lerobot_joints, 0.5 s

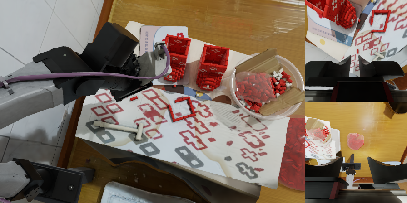R joints -12 85 110 -87 -4 -10, 272 -451 320, 48 -3 -88, -1 -100 2, 87. L joints -35 95 65 -33 7 26, 297 187 89, 29 -35 -89, -87 -48 -10, 25. Camera 132 49 639, 23 14 -96, 19 -98 -9
{"right_j1.pos": -12.1, "right_j2.pos": 84.8, "right_j3.pos": 110.1, "right_j4.pos": -87.1, "right_j5.pos": -4.3, "right_j6.pos": -10.5, "right_grip.pos": 100, "left_j1.pos": -34.9, "left_j2.pos": 95.1, "left_j3.pos": 65.0, "left_j4.pos": -33.4, "left_j5.pos": 7.0, "left_j6.pos": 26.2, "left_grip.pos": 29}

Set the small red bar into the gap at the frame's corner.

{"right_j1.pos": -12.1, "right_j2.pos": 84.8, "right_j3.pos": 110.1, "right_j4.pos": -87.1, "right_j5.pos": -4.3, "right_j6.pos": -10.5, "right_grip.pos": 100, "left_j1.pos": -34.6, "left_j2.pos": 96.6, "left_j3.pos": 64.8, "left_j4.pos": -32.8, "left_j5.pos": 7.3, "left_j6.pos": 25.4, "left_grip.pos": 28}
